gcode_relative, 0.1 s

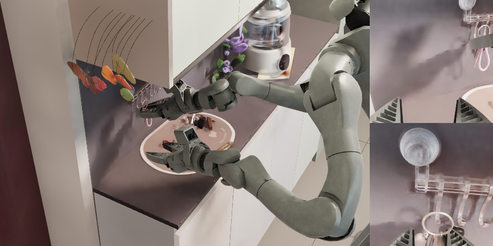R 637 57 182, 86 1 -50, 5 -100 7, 32. L 478 223 192, 87 -27 -41, -30 -95 -1, 58. Camera -296 1349 1327, 41 -68 -60, -86 -51 0

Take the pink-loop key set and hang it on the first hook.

T1 G91 G1 X3.4 Y-0.7 Z-4.0 A0.0 B0.0 C0.0 S29.1
T2 G91 G1 X0.0 Y0.0 Z0.0 A0.0 B0.0 C0.0 S58.9
